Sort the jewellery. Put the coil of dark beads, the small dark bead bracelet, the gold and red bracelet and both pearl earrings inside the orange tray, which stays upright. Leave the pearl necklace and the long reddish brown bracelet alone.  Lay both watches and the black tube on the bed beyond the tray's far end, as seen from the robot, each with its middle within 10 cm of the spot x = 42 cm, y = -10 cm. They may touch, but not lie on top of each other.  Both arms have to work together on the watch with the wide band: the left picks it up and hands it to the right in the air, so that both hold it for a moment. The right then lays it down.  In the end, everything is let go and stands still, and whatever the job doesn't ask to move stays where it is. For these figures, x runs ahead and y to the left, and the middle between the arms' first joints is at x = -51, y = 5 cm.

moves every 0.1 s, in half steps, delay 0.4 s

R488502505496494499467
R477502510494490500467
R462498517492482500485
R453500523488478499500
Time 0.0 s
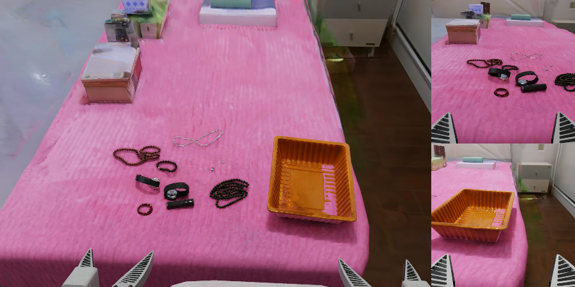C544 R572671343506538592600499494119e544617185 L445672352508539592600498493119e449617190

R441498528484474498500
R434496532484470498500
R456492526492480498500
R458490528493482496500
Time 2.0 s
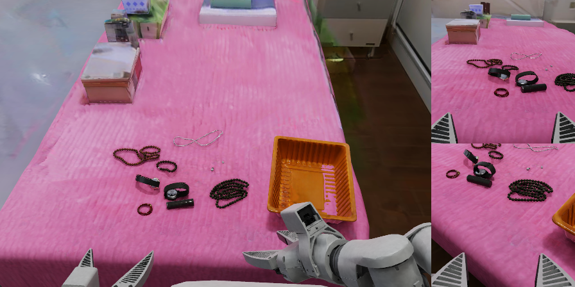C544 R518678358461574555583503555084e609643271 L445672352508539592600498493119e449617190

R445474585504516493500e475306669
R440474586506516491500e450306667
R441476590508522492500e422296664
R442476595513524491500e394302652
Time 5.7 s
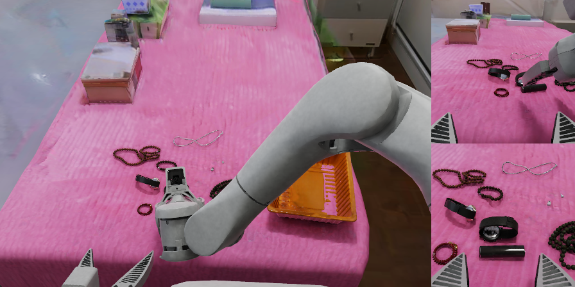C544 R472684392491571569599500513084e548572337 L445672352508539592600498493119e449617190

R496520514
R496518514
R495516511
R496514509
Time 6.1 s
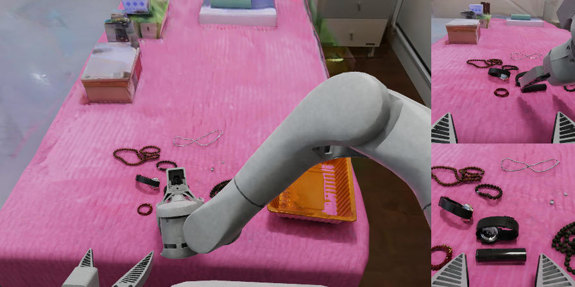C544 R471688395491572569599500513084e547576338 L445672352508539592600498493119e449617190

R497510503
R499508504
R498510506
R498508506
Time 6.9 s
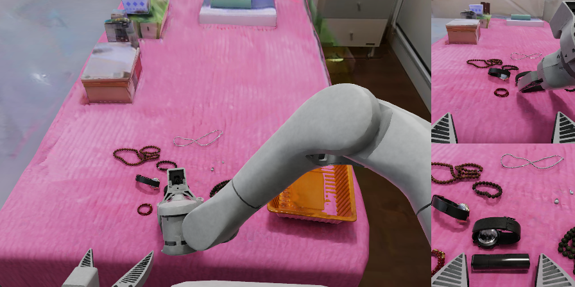C544 R471692399491572569599500513084e546579338 L445672352508539592600498493119e449617190

hold
hold
hold
hold
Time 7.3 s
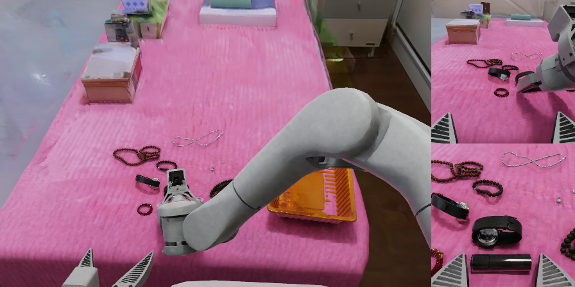C544 R471694400491572569599500513084e547582338 L445672352508539592600498493119e449617190

R498500501500500500495
R499500502500500500495
R500500500500500500490
R498500499500500500490
R500500500500500500490
R500500500500500500490
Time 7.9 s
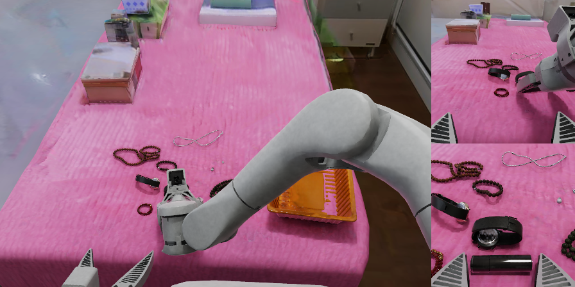C544 R471694400491572569599500513081e547582338 L445672352508539592600498493119e449617190

R500500500500500500495
R499500498500500500495
R499500498500500500495
R500500500500500500505
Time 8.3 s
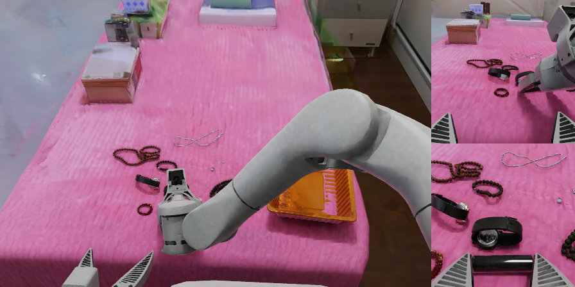C544 R471694400491572569599500513072e547582338 L445672352508539592600498493119e449617190

R500488500
R500474500
R502458501
R504448501
R514436510
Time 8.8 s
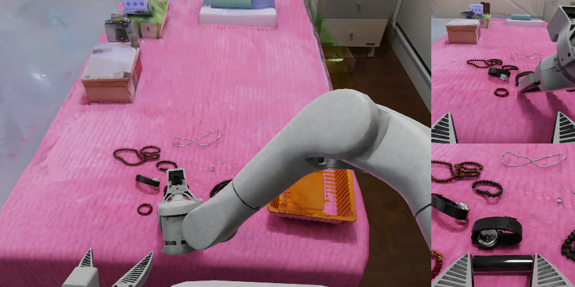C544 R470694400491572569599500513072e547582338 L445672352508539592600498493119e449617190

R524430519501502498500
R540442535501504498500
R549458544
R547468541502504501500
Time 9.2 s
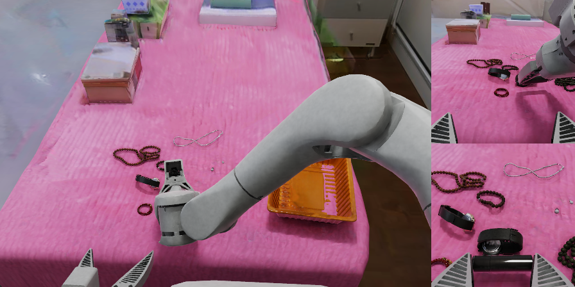C544 R470685400490572569599500514072e549576338 L445672352508539592600498493119e449617190

R553480543
R556488548500504500500
R556490548
R555490550502504501500
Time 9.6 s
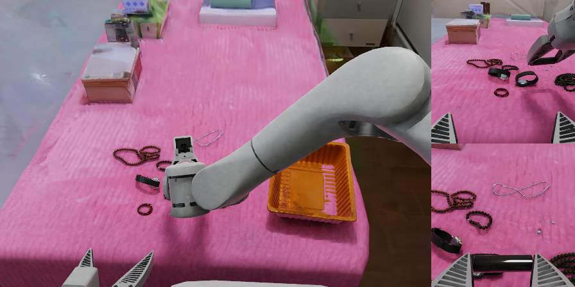C544 R477675407492572569599499512072e556568337 L445672352508539592600498493119e449617190

R559490552
R555492550502504501500
R557490552
R557492552502504499500
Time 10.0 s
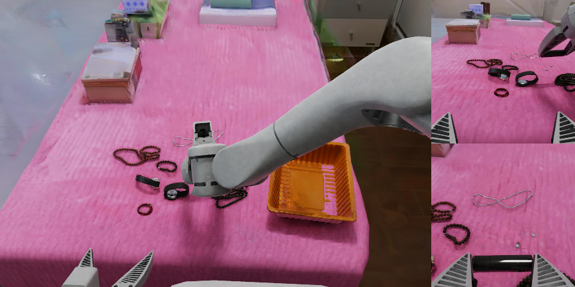C544 R487673415493572570600500510072e563565337 L445672352508539592600498493119e449617190

R557492550502506499500
R553492549e532512496
R557492550500504500500e536514497
R556498546
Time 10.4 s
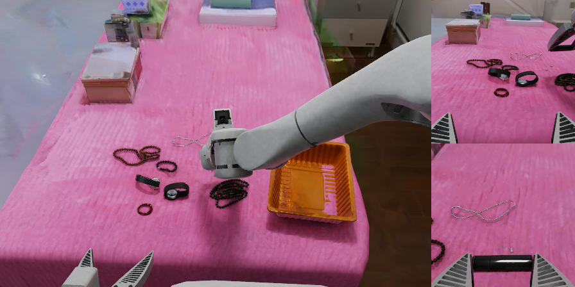C544 R498672425495571570600500508072e569565336 L445672352508539592600498493119e449617190

R552496547502504501500
R558498548502506501500
R554498545
R558498546500504500500
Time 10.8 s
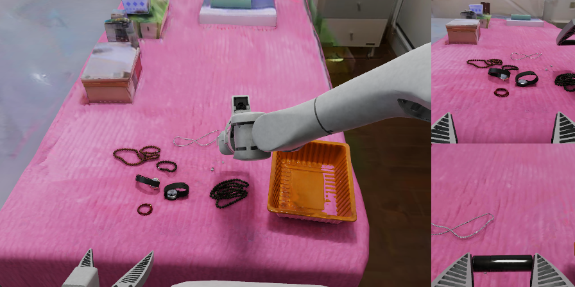C544 R509670435497570571600499505072e575566336 L445672352508539592600498493119e449617190

R560496549501504498500
R556498546501504498500e519524499
R554498545502504501500e519528499
R559502544499506502500
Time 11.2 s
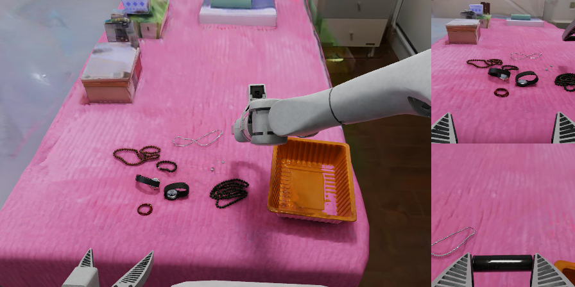C544 R519669445498570572600500503072e579568335 L445672352508539592600498493119e449617190

R555500543
R557500544501504498500
R558502546
R548502539500504500500
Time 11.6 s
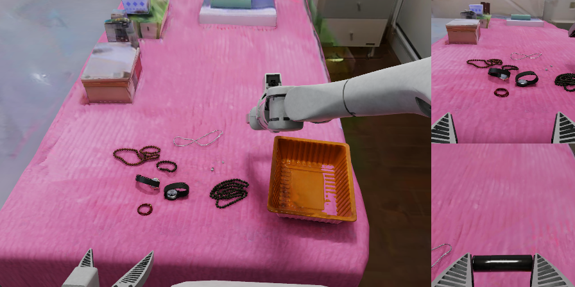C544 R530668455500569572600500500072e581572335 L445672352508539592600498493119e449617190

R546510537e499536504
R549520542e495548505
R540522529500502500500
R529532522
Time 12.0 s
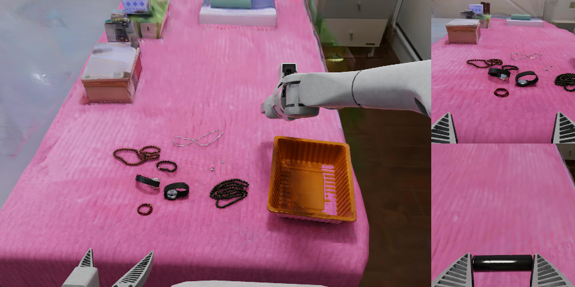C544 R541667464502569573600499498072e582575335 L445672352508539592600498493119e449617190

R526544525500502500500
R524556519
R513564507
R504542501
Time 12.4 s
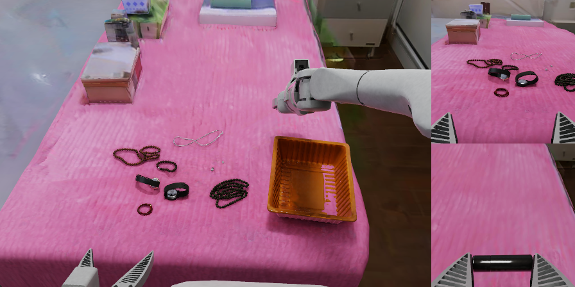C544 R549670471503568573600500496072e580583336 L445672352508539592600498493119e449617190

R501536498500502500500
R500536500
R499530498
R498524499
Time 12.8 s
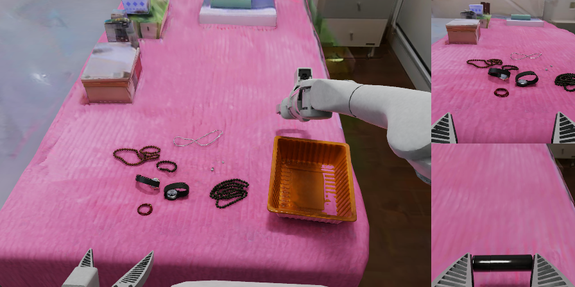C544 R553679475504568573600500495072e576592337 L445672352508539592600498493119e449617190

R499522502
R500522500
R501516498
R500512500
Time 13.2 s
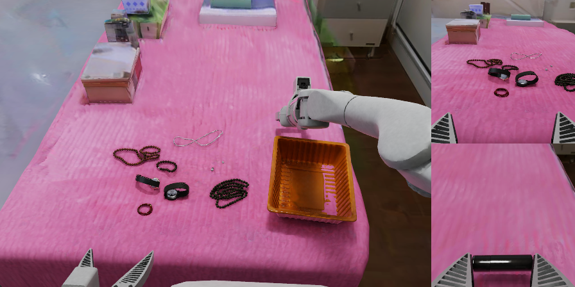C544 R553685475505568573600500494072e575597336 L445672352508539592600498493119e449617190

R500512500
R498514499
R498512499
R500510500
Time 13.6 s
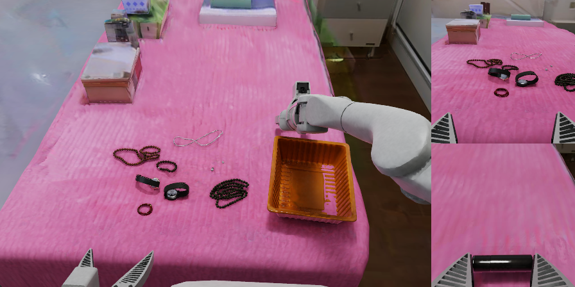C544 R553688475505568573600500494072e573600336 L445672352508539592600498493119e449617190

R501512498
R501508498
hold
Re497510497
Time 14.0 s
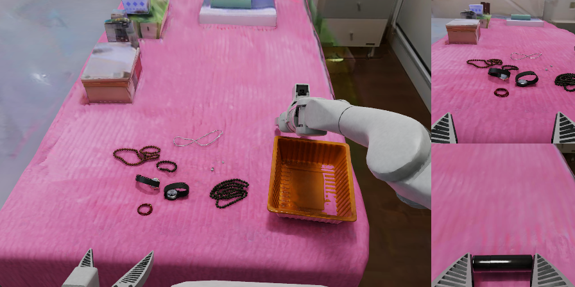C544 R553690475505568573600500494072e572602336 L445672352508539592600498493119e449617190

Re497510497
R507506498
R504502499
hold
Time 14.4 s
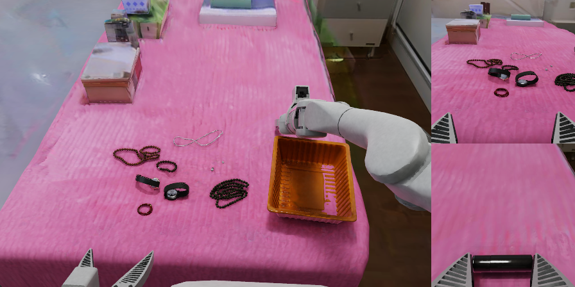C544 R553691475504568573600500494072e572603336 L445672352508539592600498493119e449617190

hold
hold
R498500499500500500515
R498500499500500500515
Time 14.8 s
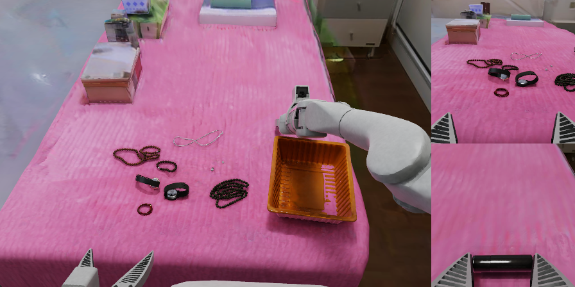C544 R553691475505568573600500494072e572604335 L445672352508539592600498493119e449617190

R500500500500500500510
hold
hold
hold
